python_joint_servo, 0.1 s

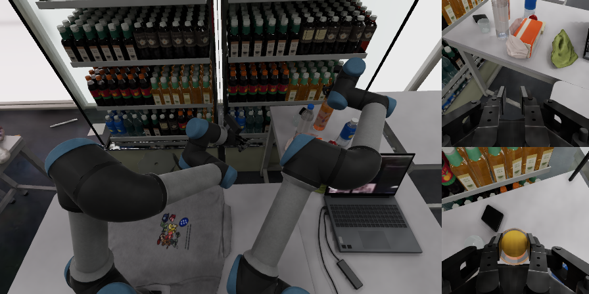R joints -211 -37 42 -123 -83 -11, 889 -583 246, 48 -14 -87, -29 -96 0, 32. L joints -217 -65 105 -175 -108 18, 603 -133 221, 34 -66 -67, -89 -46 0, 20. Camera -54 -59 987, 64 3 -77, 2 -100 -2
right.servo_j([-3.675, -0.653, 0.728, -2.155, -1.456, -0.201])
right.gripper.move(0.032)
left.servo_j([-3.786, -1.143, 1.840, -3.054, -1.894, 0.311])
left.gripper.move(0.020)

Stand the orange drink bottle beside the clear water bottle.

right.servo_j([-3.664, -0.660, 0.704, -2.131, -1.462, -0.191])
right.gripper.move(0.000)
